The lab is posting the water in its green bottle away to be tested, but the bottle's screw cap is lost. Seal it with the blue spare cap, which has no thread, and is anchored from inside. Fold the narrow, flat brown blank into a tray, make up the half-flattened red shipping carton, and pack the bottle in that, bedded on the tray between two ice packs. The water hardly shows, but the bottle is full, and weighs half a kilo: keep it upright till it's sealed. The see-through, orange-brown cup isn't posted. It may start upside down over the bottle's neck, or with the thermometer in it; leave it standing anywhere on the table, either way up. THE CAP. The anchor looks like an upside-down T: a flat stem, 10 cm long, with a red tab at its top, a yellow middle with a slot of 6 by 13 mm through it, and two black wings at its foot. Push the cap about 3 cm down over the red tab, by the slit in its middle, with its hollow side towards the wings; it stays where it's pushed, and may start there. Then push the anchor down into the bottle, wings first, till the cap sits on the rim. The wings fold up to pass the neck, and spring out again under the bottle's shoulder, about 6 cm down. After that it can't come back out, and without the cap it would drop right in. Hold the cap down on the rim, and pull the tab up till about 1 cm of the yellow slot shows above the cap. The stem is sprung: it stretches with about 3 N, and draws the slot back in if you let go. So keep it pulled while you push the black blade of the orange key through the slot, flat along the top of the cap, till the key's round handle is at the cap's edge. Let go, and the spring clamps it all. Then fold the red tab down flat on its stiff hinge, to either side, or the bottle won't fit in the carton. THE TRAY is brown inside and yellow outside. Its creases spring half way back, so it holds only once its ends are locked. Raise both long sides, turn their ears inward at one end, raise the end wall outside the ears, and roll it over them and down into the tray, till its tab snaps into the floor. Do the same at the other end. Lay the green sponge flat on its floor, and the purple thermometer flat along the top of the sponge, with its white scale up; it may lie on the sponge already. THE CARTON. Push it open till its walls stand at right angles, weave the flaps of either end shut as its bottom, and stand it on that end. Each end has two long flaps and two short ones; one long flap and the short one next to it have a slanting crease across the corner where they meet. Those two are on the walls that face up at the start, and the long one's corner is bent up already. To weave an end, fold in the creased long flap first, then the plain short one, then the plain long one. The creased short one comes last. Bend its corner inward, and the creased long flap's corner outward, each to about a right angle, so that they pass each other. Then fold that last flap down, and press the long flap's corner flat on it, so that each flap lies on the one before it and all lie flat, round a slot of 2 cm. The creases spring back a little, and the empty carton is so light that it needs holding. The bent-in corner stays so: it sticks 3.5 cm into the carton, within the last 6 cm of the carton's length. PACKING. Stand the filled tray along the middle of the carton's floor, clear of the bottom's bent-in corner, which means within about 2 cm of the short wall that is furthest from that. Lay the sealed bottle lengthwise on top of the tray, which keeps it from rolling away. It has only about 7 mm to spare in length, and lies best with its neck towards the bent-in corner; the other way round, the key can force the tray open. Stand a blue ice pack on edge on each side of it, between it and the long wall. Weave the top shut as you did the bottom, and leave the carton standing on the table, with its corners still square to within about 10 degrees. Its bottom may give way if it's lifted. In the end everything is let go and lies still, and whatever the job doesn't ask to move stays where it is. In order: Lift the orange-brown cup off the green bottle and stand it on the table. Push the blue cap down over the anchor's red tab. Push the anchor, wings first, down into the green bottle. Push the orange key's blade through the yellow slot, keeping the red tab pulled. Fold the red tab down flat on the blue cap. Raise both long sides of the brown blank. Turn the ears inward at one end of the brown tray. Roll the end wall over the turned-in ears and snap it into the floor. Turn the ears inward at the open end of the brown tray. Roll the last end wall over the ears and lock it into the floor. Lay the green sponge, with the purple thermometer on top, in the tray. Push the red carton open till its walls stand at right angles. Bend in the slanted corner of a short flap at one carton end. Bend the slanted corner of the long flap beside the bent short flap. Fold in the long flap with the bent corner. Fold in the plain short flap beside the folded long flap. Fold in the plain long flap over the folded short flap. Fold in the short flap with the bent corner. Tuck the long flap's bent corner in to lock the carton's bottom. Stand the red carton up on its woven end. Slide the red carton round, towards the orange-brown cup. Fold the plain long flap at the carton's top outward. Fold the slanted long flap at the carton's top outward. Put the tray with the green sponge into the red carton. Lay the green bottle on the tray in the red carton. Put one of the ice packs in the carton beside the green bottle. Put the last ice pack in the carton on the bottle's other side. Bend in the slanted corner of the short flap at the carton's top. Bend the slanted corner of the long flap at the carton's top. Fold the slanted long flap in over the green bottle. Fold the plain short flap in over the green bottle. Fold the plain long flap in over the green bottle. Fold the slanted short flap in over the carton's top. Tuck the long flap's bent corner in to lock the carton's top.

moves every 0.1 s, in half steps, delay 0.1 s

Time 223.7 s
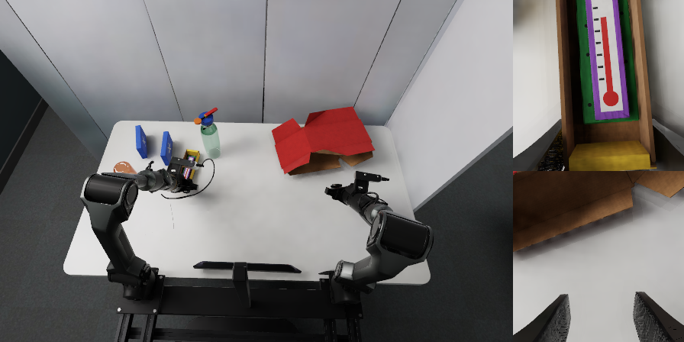C559 R574725368487570571596527490045 L428743381507590543599499484053

R561496555508524540500 L495498512
R565494561508520542500 L495498512
R565496561508518542500 L494498510
R546496542505512530500 L494498510
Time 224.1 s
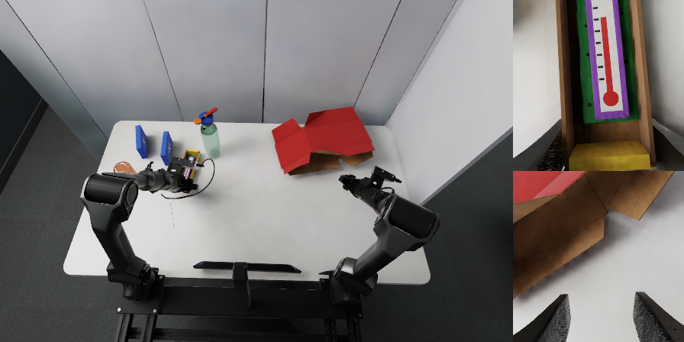C559 R584725377482564575585549479045 L428743381508590543599499483053

R544496540505508528500 L494498510
R546496542507506528500 L492498510
R548498542507506528500 L492498510
R542498536507504524500 L492498510
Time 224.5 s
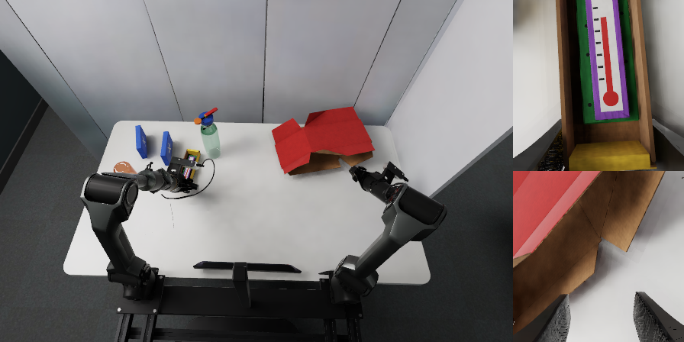C559 R591725384476558578574563476045 L428743381508590543599499483053

R534496530505502520500 L492498508
R529496525505502516500 L492498510
R525496521503502512500 L492498510
R523498517502500510500 L492498508
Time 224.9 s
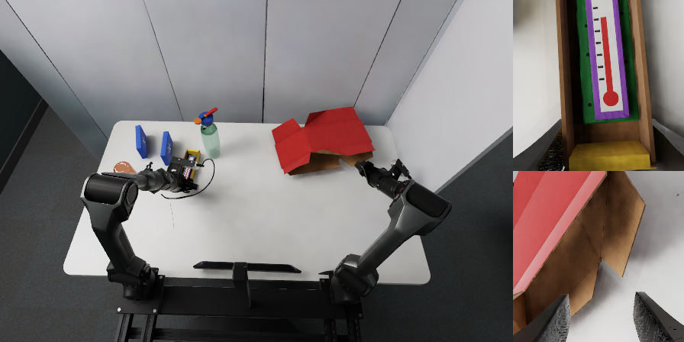C559 R596724389471553580566571477045 L428743381508590543599499483053

R521498515502500508500 L492498510
R519498513504500508500 L492498508
R519498511504502508500 L492498508
R519498513502502508500 L492498508
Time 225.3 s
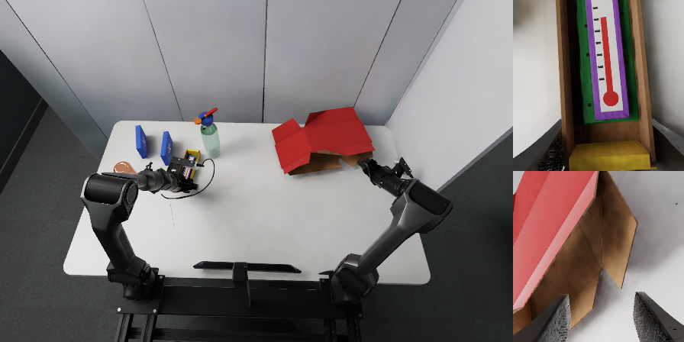C559 R598725391468551580563575477045 L428743381508590543599499483053

R516498509 L492498508
R512498505 L492498508
R508500502 L492498508
R508500502 L492498508
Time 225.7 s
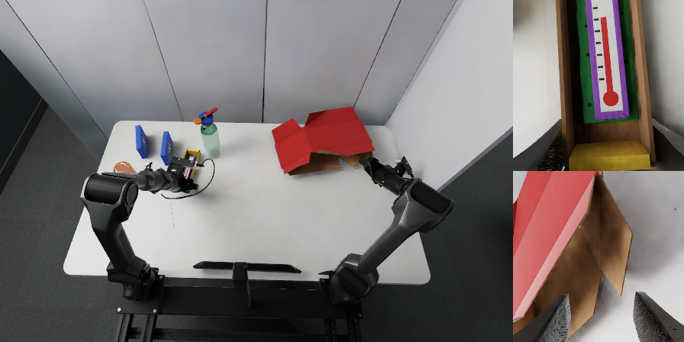C559 R600724393467550580560576477045 L428743381508590543599499483053

R508498502 L492498508
R508498502 L492498508
R508498502 L492498508
R508498502 L492498508
R508498502 L492498508
R508498502 L492498508
R508498502 L494498508
R504500500 L494498506
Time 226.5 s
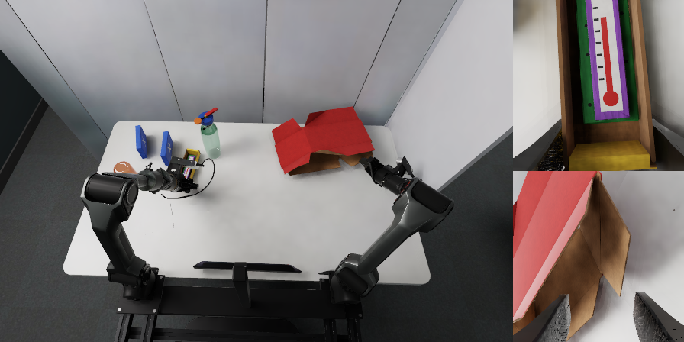C559 R600724393467550580560577477045 L428743381508590544599499484053

L494498506
L494498506
L494498506
L494498506
L494498506
L496498504
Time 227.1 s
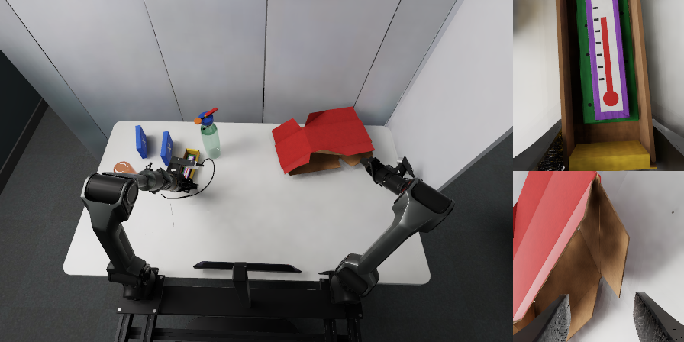C559 R601724393467549581560577477045 L428743382508589544599500484053

L498498504
L498498504
L498498504
L498498504
L498498504
L498498504
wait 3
R489514525494490498500 L500498500500500500520
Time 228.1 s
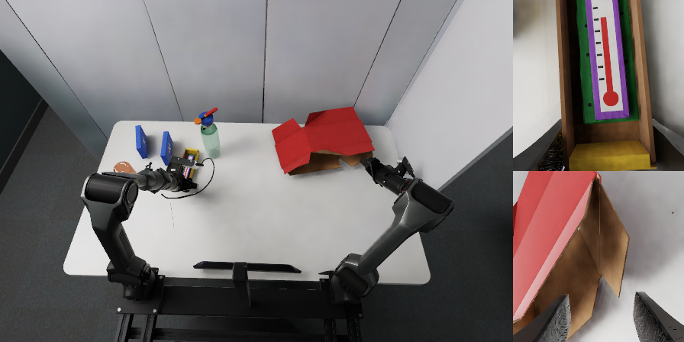C559 R601724393467549581560576478045 L428743382507589544599500484053

R478530547488480499500 L498500500500500500520
R482526545490482498500 L500500500500500500512
R480524537492488496500 L506470500
R483522531496496496500 L512446499502504498500
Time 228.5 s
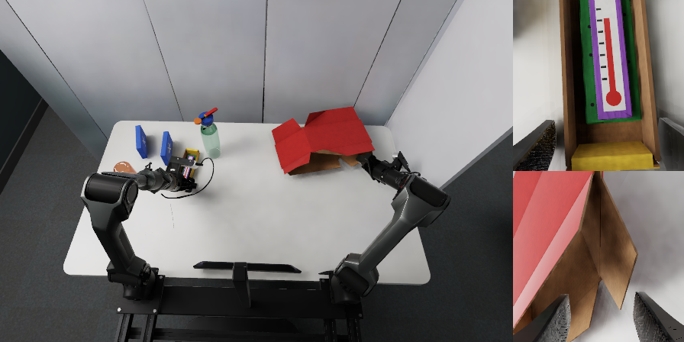C559 R598728398461552576561576480045 L427743382507589544599499486072

R491514524 L512444499
R491514526 L512432497500504500500
R497508522 L512450495
R501504518 L534450492500510500500
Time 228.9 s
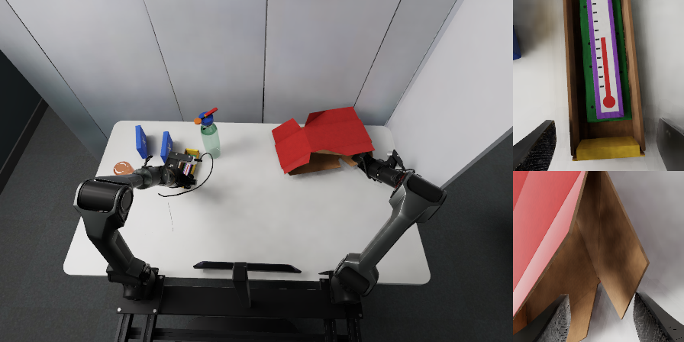C559 R596731401460553574562576479045 L428735383508589545599499484072

R505500512 L558448491500520498500
R504498510 L576442490502526498500
R504498510 L558454493502520498500
R504498510 L562458491502520496500
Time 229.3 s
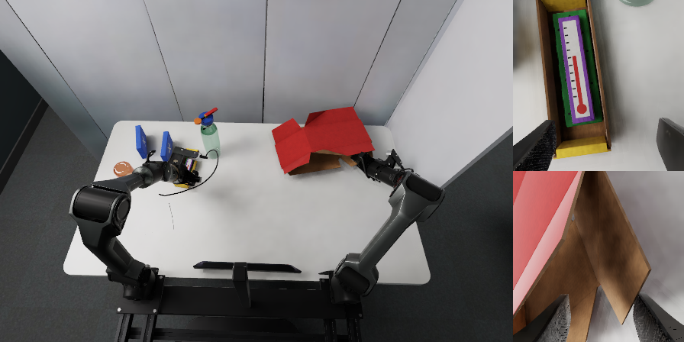C559 R596732401460553574562576479045 L435728382512589544597499476072

R504496510 L568456489502522496500
R504498508 L582448488502526494500
R504498508 L564456491502520496500
R504498508 L564456489502522494500
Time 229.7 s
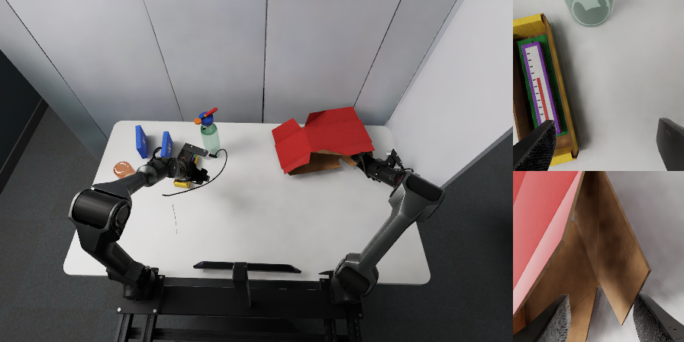C559 R596732402460553574562576479045 L445723382519588543594497466072

R504498508 L570454489502522494500
R504498508 L581448486502528492500
R502498508 L564456489502520494500
R502498506 L563456487502522494500
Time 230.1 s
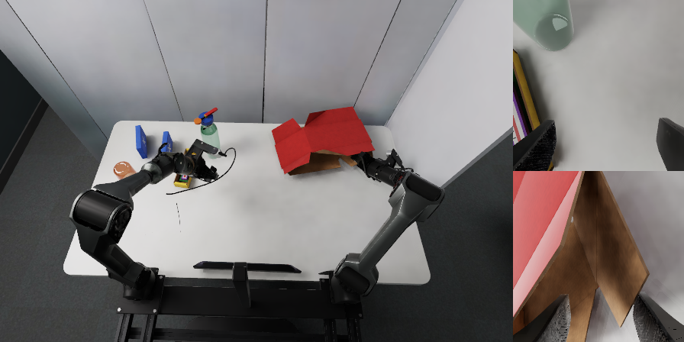C559 R596732402461554575562575479045 L455717382526587541589494455072

R500498504 L569452485502524492500
L581446484504528492500
L561458485502520494500
L561460485502520494500
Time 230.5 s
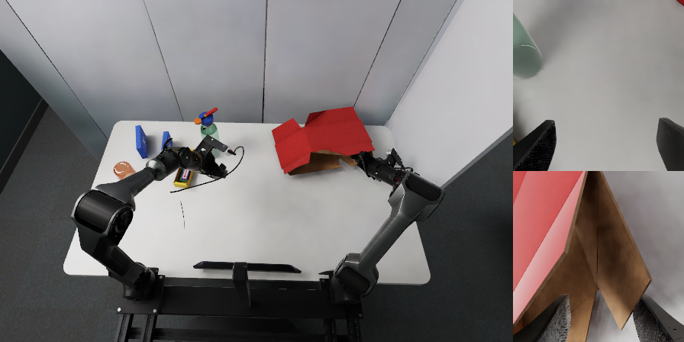C559 R596732402461554575563575479045 L465711381534585539583492445072

L567458483500524492500
L581452482500528490500
L563466483500522492500
L563466481500522492500
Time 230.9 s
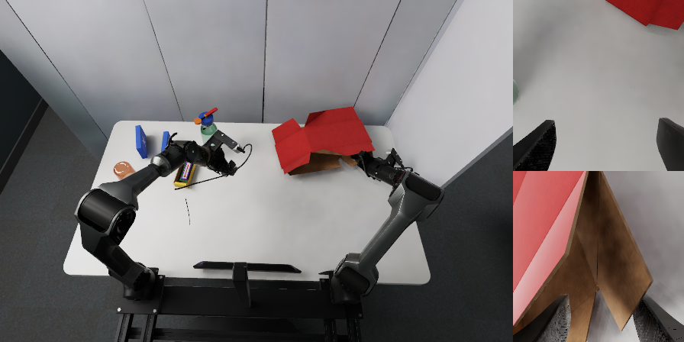C559 R596732403461554575563575479045 L476704381542583537576489436072

L567464481500524492500
L575458480500528492500
L561464481500522494500
L553470481500520494500
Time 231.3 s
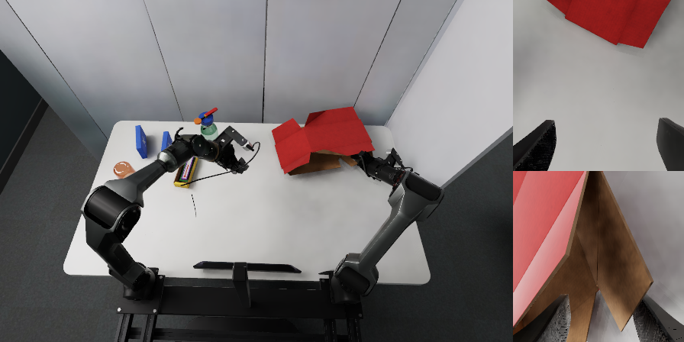C559 R596732403461554575563575479045 L485698380550580532568487428072

L547476482498518494500
L545476482498518494500
L539478482500516496500
L533480482500514496500
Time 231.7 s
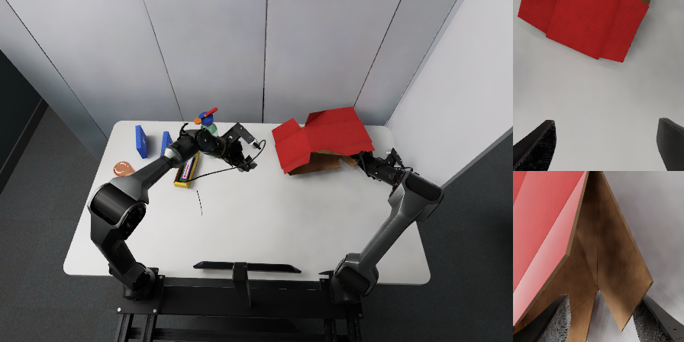C559 R596732403461554575563575479045 L492695380555579528562485423072

L529484485500512496500
L525486485498510496500
L525486483498510498500
L525486483500510498500
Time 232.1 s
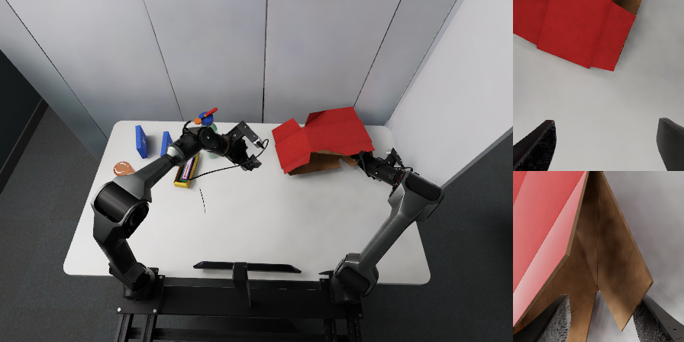C559 R596732403461554575563575479045 L496693380558577526558484420072

L523486483500510498500
L519488485500510498500
L513492485498508498500
L509494484498506500500
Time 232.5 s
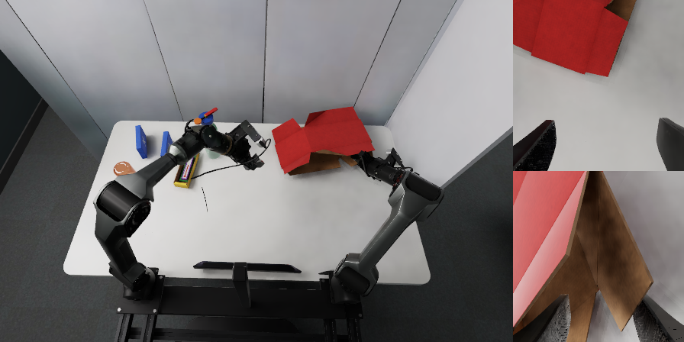C559 R596732403461554575563575479045 L498692380559577525556484418072

L507496486
L507494486
L507494486
L507496486
L505496486
L505496486
L505496486
L505496486
L505496486
L506496490
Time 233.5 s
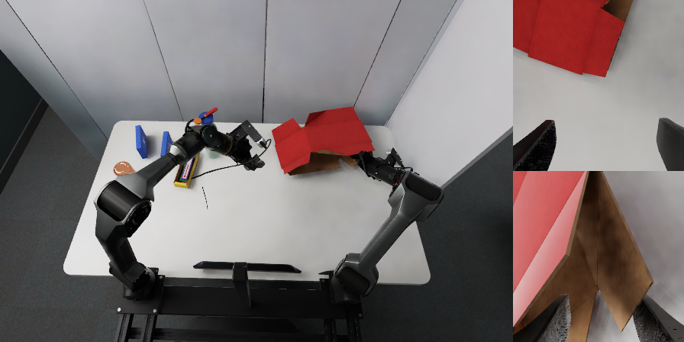C559 R596732403461554575563575479045 L499692379559577524555483418072

L504494494
L502494498
L500494498
L500496498
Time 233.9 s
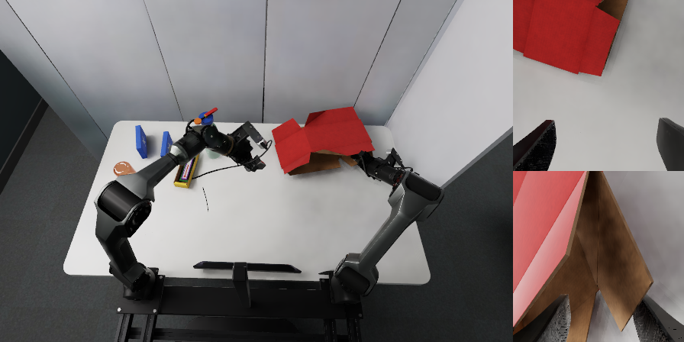C559 R596732403461554575563575479045 L499692378560577523553483417072

L500496498
L500496498
hold
L500496500
L500496500
L498496500
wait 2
R500500500500500500460
R500500500500500500460
R500500500500500500471
R500498500500500500490
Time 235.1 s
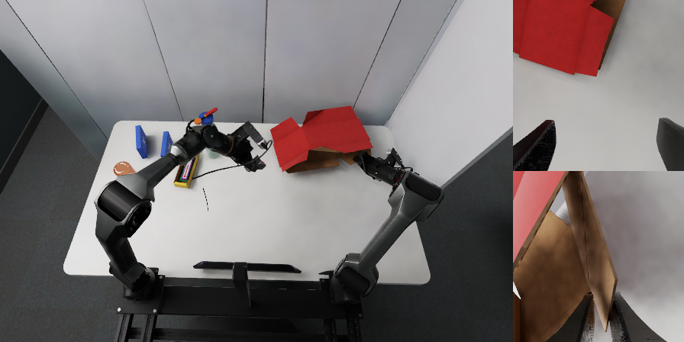C559 R596731403461554575563575479007 L499692378560577523553483417072

hold
hold
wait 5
R487500485502500490498 L500500500500500500494
R471498471505502482498 L500500500500500500494
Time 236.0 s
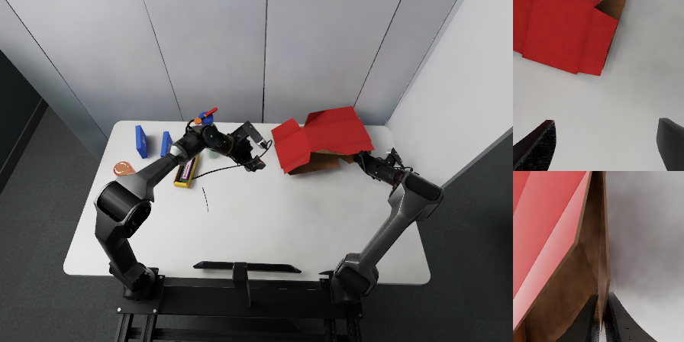C559 R596731403461554575562575479003 L499691378560577523553483417071

R458498462507502476498 L500500500500500500488
R450498458509500474498 L500500500500500500488
R448498458509498474498 L500500500500500500488
R448498458511498473498 L500500500500500500488
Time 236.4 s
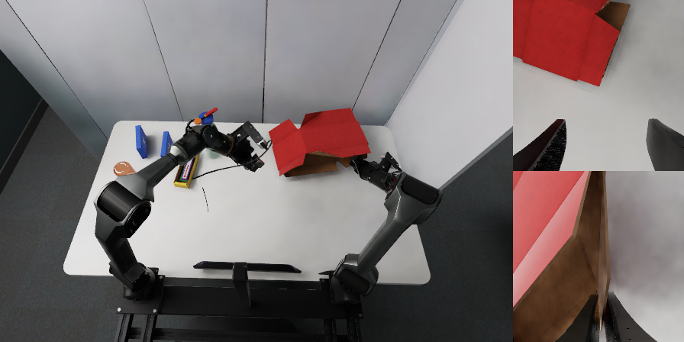C559 R590730397470555578570568479003 L499691378560577523553483417055

R448498458511498473498 L500500500500500500488
R448498458511496471498 L500500500500500500488
R448498458511496471498 L500500500500500500488
R448498458511494471498 L500500500500500500488
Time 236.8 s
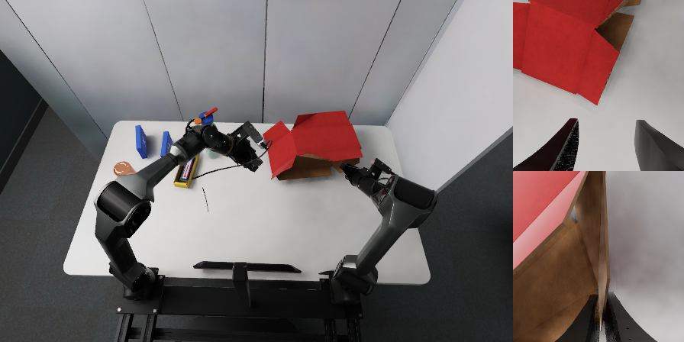C559 R583729390478554581579559482002 L499691378560577523553483417036

R448500458511494471498 L500500500500500500488
R446500457511492471498 L500500500500500500488
R444498457511492471498 L500500500500500500488
R444498457509492472498 L500500500500500500489
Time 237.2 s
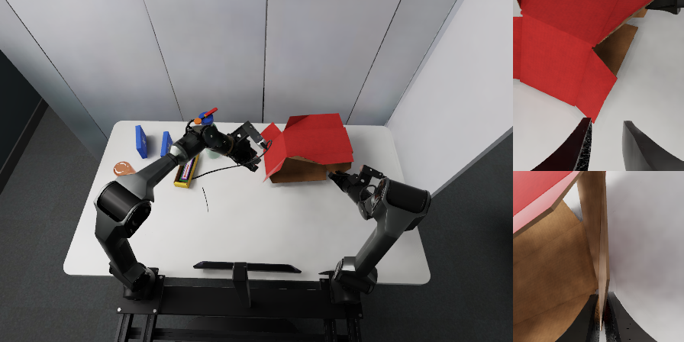C559 R575728384485553583587547486002 L499691378560577523553483417018

R446498457509492472498 L500500500500500500491
R448500456509492472498 L500500500500500500494
R448500456507492472498 L500500500500500500495
R450500456507494472498
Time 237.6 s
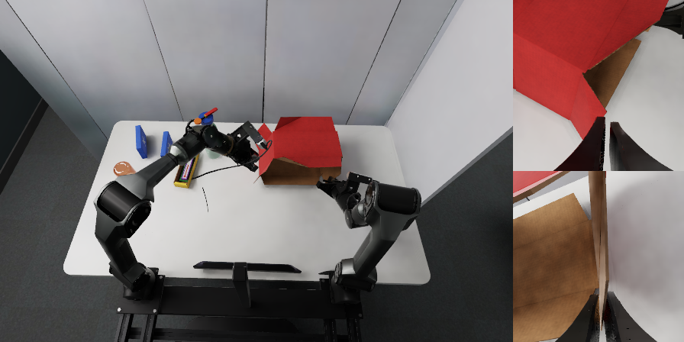C559 R566728378489551585593535491002 L499691378560577523553483417000

R452500456505494472498
R454500458505494472498
R456500458503496472498 L500500500500500500504
R458502460503496472498
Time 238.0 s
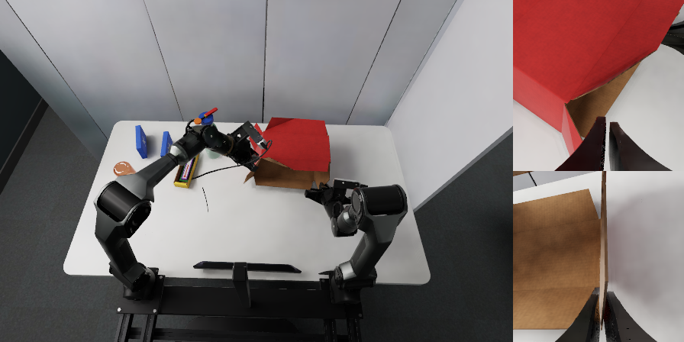C559 R557728372493550586598521495002 L499691378560577523553483417000

R464502462501498474498 L519510521496500502500
R470502465501500476498 L538518542492502504500
R479502473501500480498 L542524546490502504500
R481500475501500480498 L546536548490502504500
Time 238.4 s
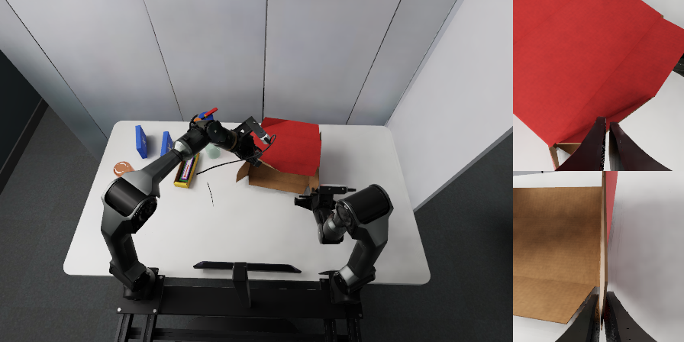C559 R550728367498550586600509497002 L503691382560577522553483417000

R479500475501500480498 L548540550492502504500
R481500477501500482498 L544536544494502504500
R481500479499500482498 L546536546498500502500
R479502481499500482498 L546536546
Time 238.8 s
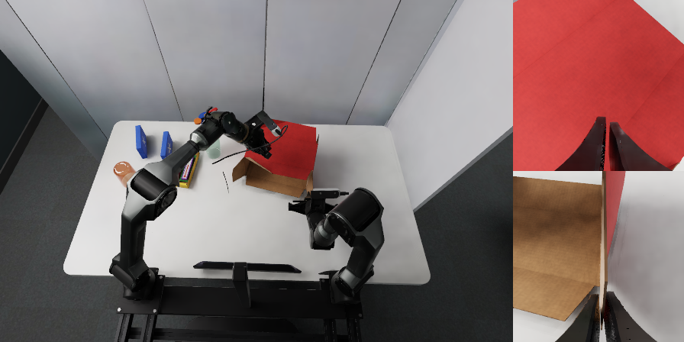C559 R546728363503550587600500497002 L510695391558579520553481417000

R479502483499500482498 L544532544500500500500
R487500489501500486498 L529528527
R498502494502500490498 L523524521500500500500
R502502498500500494498 L523522521502500500500
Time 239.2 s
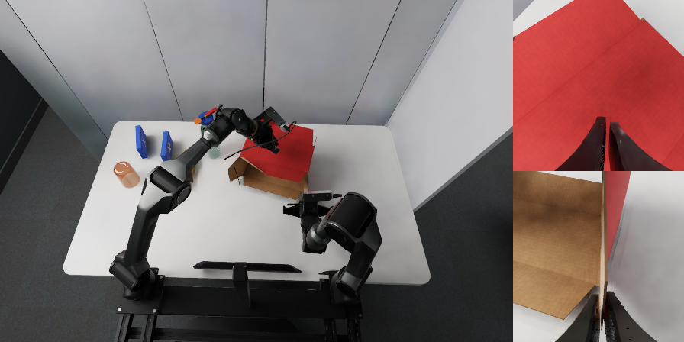C559 R542727360506550586600494496002 L516698398559578520553482417000

R504502500500498494498 L523520521
R502502500500498494499 L521522519502500500500
L517522515
L515520513500500500500
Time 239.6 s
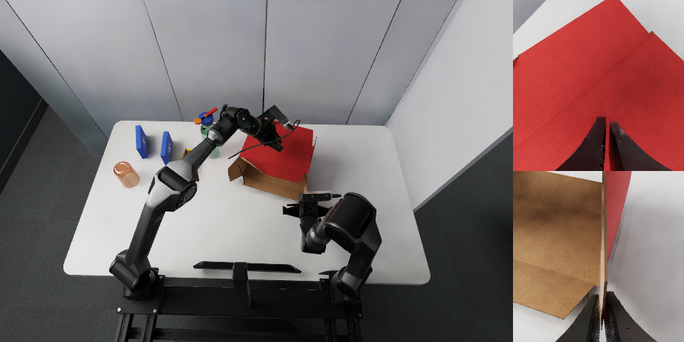C559 R542727360506550586600493497002 L519700401559577522553483417000

L515518511
L514518509500500500500
L514518509
L510518506
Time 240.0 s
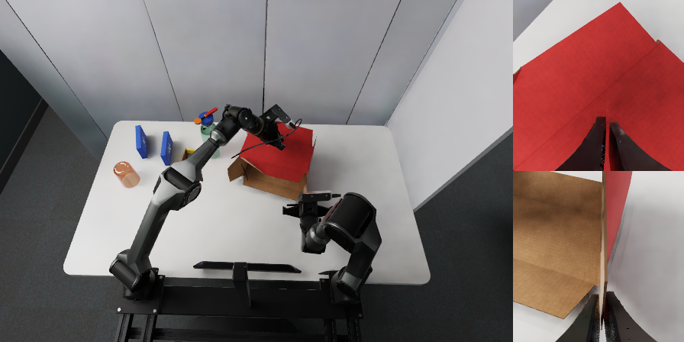C559 R542727360506550586600493497002 L521701403560577523553483417000

L506516502
L504514500
L504514500
L504514500
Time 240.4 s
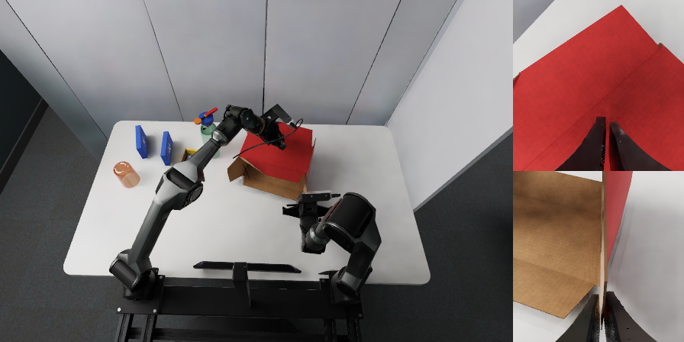C559 R542728360506550586600492497002 L522701404560577523553483417000

L504514498
L504514498
L504514498
L502514498
L502514500
L502514500
L502514500
L502514500
R491500486502500504499 L502514500
R481502473502500508499 L502514500
R472502465503502512499 L502514500
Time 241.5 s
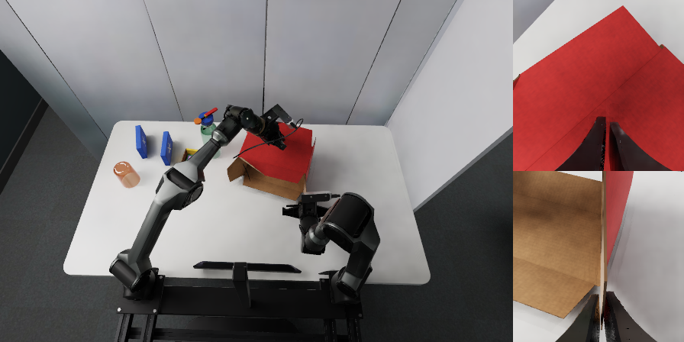C559 R542728359506550587600491498002 L522701404560577523553483417000

R470500463505504514498 L502514500
R481500475503504512498 L499516482
R491500488502504510498 L496518462500504500500
R498498496500504510498 L496514452
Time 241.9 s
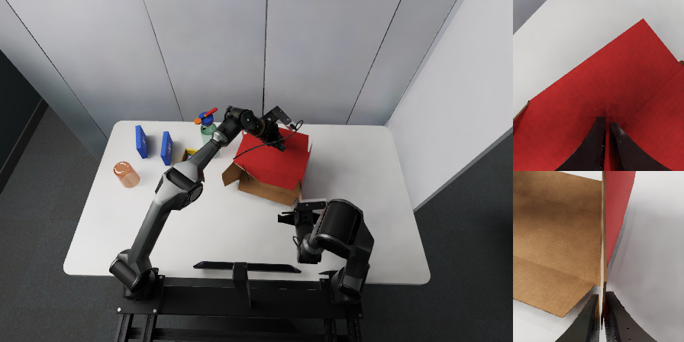C559 R538728354504548587600493499003 L521704403559578522554483418000

R498498500500504508498 L500502456504506496500
R496498500500502508498 L500500462502506496500
R496498500500502508498 L501506472
R498498500500502508498 L501510480
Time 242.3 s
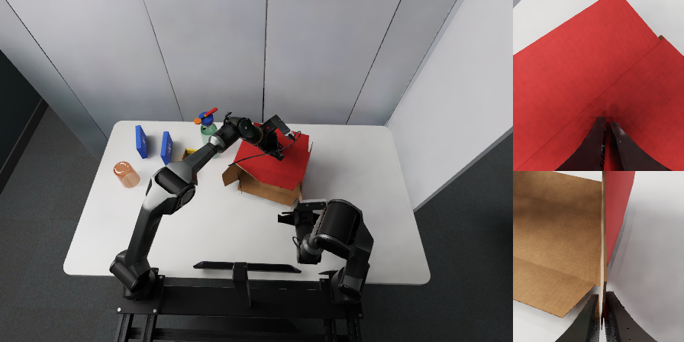C559 R538728354505548587600494498003 L520706396560577521551483416000

R496498500500502508498 L501514482
R496498500500502508498 L501514484
R496498500500502508498 L501518486
R496498500500502508498 L501524486496502502500
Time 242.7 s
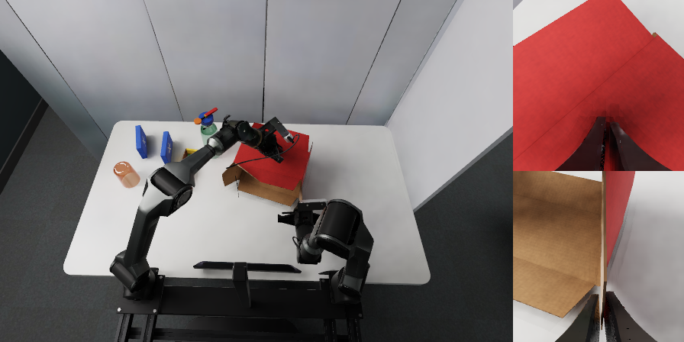C559 R538728354505548587600494498003 L520706395561576523551484416000

R496498500500502508498 L499530486494504504500
R496498500500502508498 L499530486494504504500
R496498500500502506498 L499530486494502504500
R496498500 L499530488494502504500
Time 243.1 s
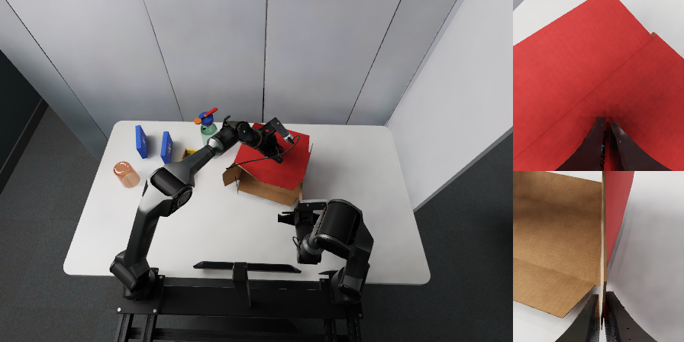C559 R538728354505548587600495497003 L520706395561576523551484415000

L497530488494502504500
L497528488494502504500
L497528488494502504500
L497530488492502504500
L497528488494502504500
L497528488494502504500
L497530488494502504500
L497528488494502504500
L497528488494502504500
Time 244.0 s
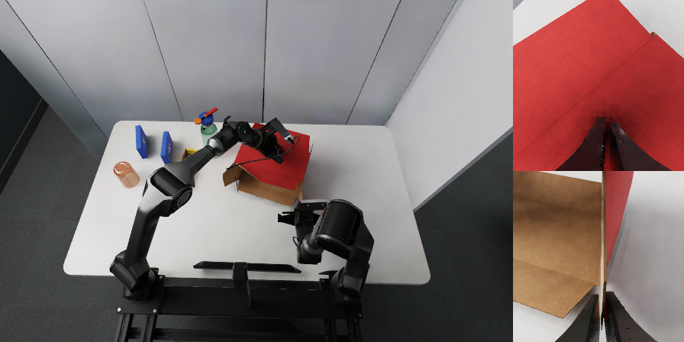C559 R538728354504548587600496497003 L521706394561576523551484415000

L497528488492502504500
L497528488492502504500
R510500506500496500498 L496536490492502504500
R520500509500492500498 L494544492492502506500
R525498515502490500498 L494544492494502506500
R529498517502488498498 L494542492492502506500
R523500513502492498498 L494542490492502506500
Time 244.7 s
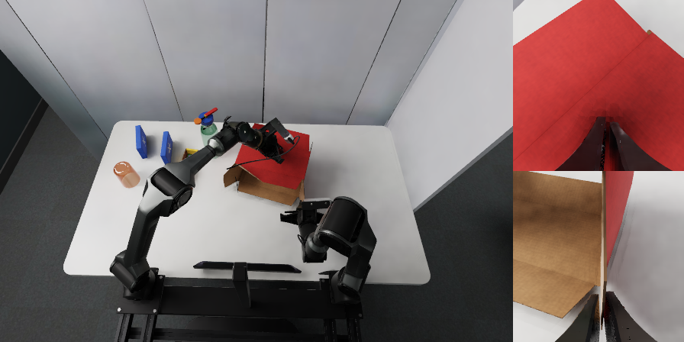C559 R539728355500549587600498501003 L521706395562575523551485415000

R525498513502494498498 L494540490492502506500
R525498513502496496498 L491540488492502506500
R527500513502496496498 L491542488492502508500
R522500509502496496498 L491540488492502508500
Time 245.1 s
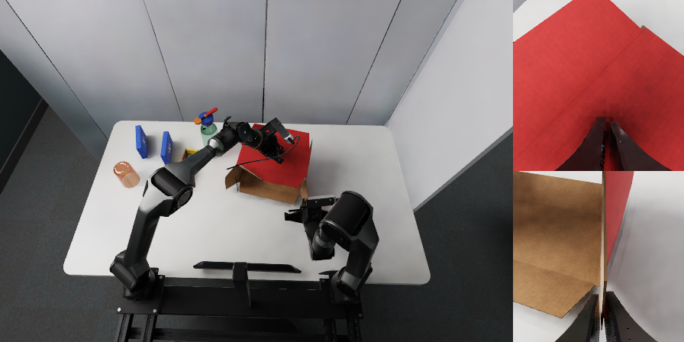C559 R542728357495549587600500506003 L521706395562575523551485415000

R522498509502496496498 L491540486490502508500
R525498511502498494498 L491540486492504508500
R527500513502498494498 L491540486492504508500
R527500513502498494498 L491540486492504508500
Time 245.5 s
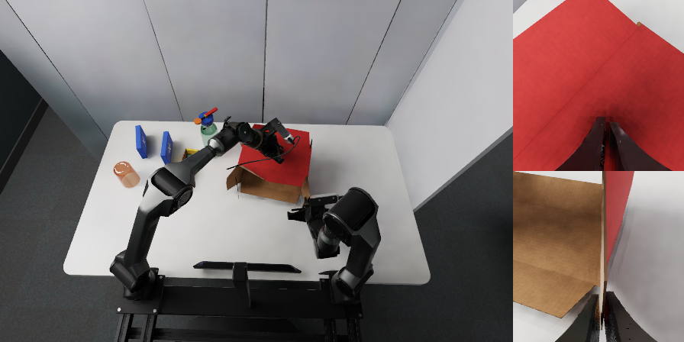C559 R543728358492549587600500509002 L521706395562575524551485415000

R522500509502498494498 L491540486490502508500
R518500505502500494498 L491540486490502508500
R516500503502502494498 L491538488492502506500
R516500503502502494498 L491536488492502506500
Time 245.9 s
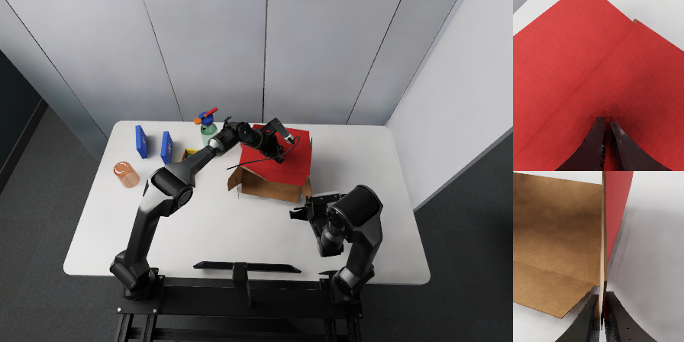C559 R544728359490549587599501511002 L521706395562575524551485415000

R516500503502502494498 L491536488492502506500
R516500503502502494498 L491538486492502506500
R516500503502504494498 L491538488492502506500
R516500503502504494498 L491538486490502508500
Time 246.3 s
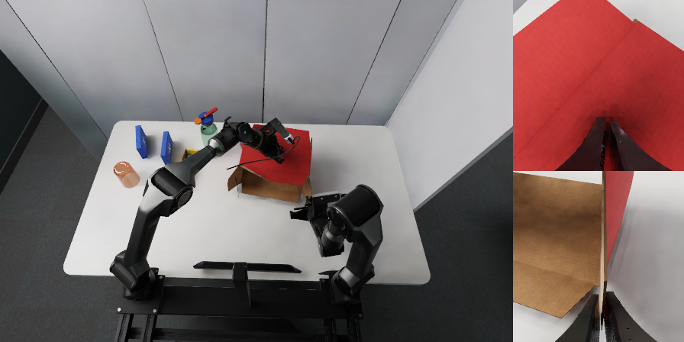C559 R545728359489549587599501512002 L521706395562575524551485415000

R514500503502504494498 L491538486490502508500
R514500503502504494498 L491538486490502506500
R514500503502504494498 L493536488492502506500
R514500503502504494498 L491536488492502506500
R516500503502504494498 L491536488492502506500
R514500503502504494498 L491538488492502506500
R514500503502502494498 L491538488490502508500
R514500503502502494498 L491538486490502508500
R514500503502502494498 L491538486490502506500
R512500501502502494498 L491536488492502506500
R512500501502502494498 L492536490492502506500
